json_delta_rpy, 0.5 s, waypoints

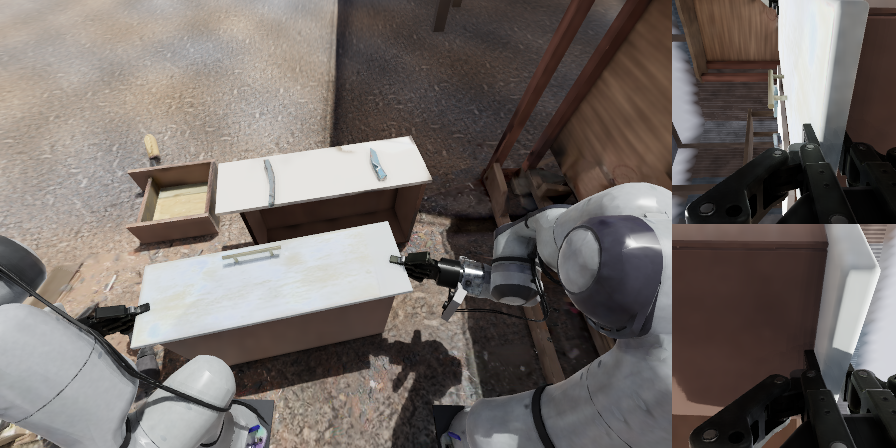R 393 -112 371, 25 97 -5, 1 5 100, 17. L 250 521 371, 43 -90 -4, -2 3 -100, 17. Camera 3 7 1111, 57 5 -82, 3 -100 -4

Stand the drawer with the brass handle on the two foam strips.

{"right": {"position": {"x": 2.9, "y": 3.7, "z": 85.5}, "rotation": {"roll": 2.0, "pitch": 0.3, "yaw": 0.3}, "grip": 0.00}, "left": {"position": {"x": 3.5, "y": -1.8, "z": 83.5}, "rotation": {"roll": -1.4, "pitch": -0.1, "yaw": 0.1}, "grip": 0.00}}
